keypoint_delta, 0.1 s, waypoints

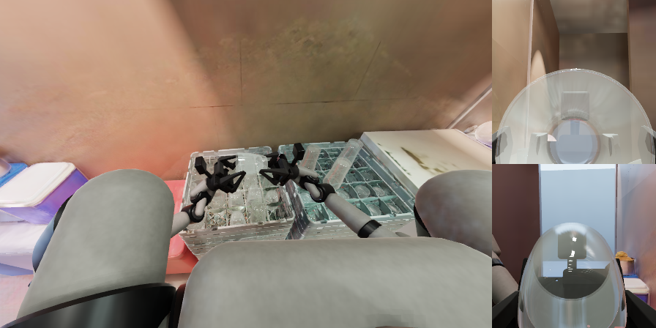R 49 370 360, -91 -39 -11, -12 0 99, 59. L -18 361 351, 79 -61 11, 13 -2 -99, 75. Base. Camera 1410, 0 71 70, 100 0 0

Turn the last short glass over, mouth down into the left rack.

R495503497496498540504499458 L500500500503500484499501515 B500500501
